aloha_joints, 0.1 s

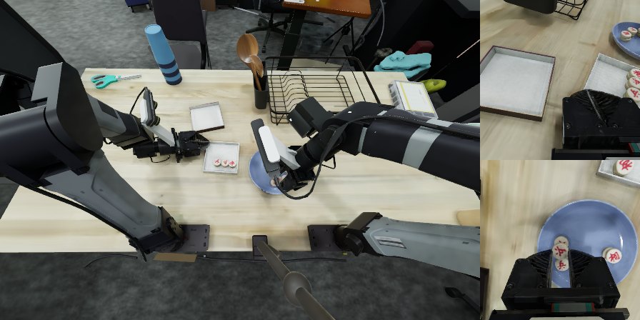R joints 33 81 49 -53 -20 -69, 166 -62 53, -13 33 -93, 97 24 -5, 23. L joints 22 114 48 -33 72 93, 308 178 31, 31 -90 -30, -92 -36 12, 0. Camera 21 65 525, 40 -1 -92, 0 -100 2
[0.385, 1.992, 0.829, -0.574, 1.259, 1.617, 0.00, 0.576, 1.421, 0.861, -0.931, -0.353, -1.209, 0.25]

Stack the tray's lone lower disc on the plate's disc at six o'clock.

[0.389, 1.992, 0.820, -0.580, 1.233, 1.615, 0.00, 0.568, 1.389, 0.847, -0.923, -0.385, -1.242, 0.17]
